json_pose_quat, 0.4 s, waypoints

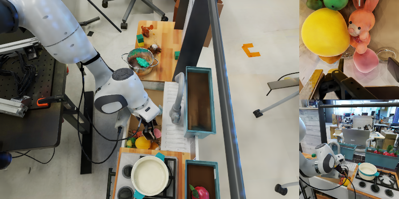R 685 -196 -57, 29 -31 -91, 15 95 -27, 70. Camera 647 -460 779, 3 45 -89, 100 -8 -1
{"arm": {"position": [0.685, -0.196, -0.057], "rotation": [0.157, 0.055, 0.975, -0.149], "gripper": 0.070}}

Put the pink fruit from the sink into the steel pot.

{"arm": {"position": [0.690, -0.202, -0.078], "rotation": [0.164, 0.054, 0.974, -0.149], "gripper": 0.069}}
